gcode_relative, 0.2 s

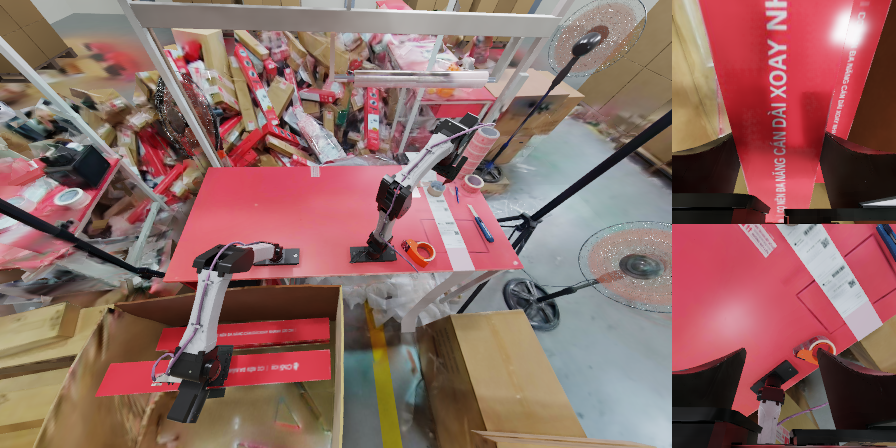R 181 -433 325, 38 -33 -86, -65 -76 0, 87. L -416 331 65, -5 33 -94, 100 1 -5, 79. Camera -415 1 902, 55 -6 -83, -5 -100 3

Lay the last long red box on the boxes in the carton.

T2 G91 G1 X0.0 Y-0.1 Z-21.1 A0.0 B-0.1 C0.3 S37.6
